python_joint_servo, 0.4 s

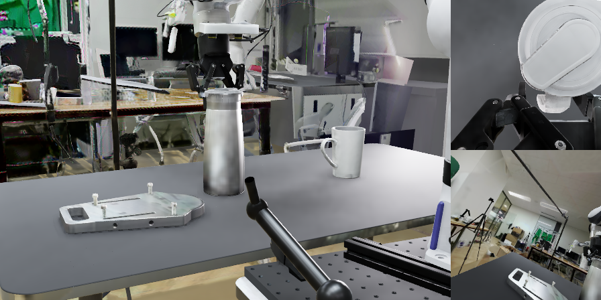R joints 22 36 -10 -82 10 102 8, 625 175 197, -25 0 -97, -2 100 0, 60. Camera -591 623 338, 92 -35 -19, -36 -93 0
arm.servo_j([0.379, 0.622, -0.174, -1.424, 0.173, 1.787, 0.137])
arm.gripper.move(0.060)

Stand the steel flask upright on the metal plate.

arm.servo_j([0.398, 0.591, -0.176, -1.500, 0.171, 1.861, 0.155])
arm.gripper.move(0.020)
